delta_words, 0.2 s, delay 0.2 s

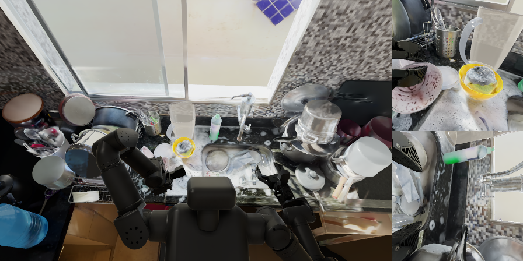R 410 1169 514, -18 35 92, 98 1 19, 95. L -181 1161 524, -14 56 82, 33 80 -49, 6. Camera 1413, 2 85 53, 100 -2 0

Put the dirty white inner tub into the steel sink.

R right 0 tipaway 0 close 1 L right 2 up 52 near 6 tipaway 0 close 6
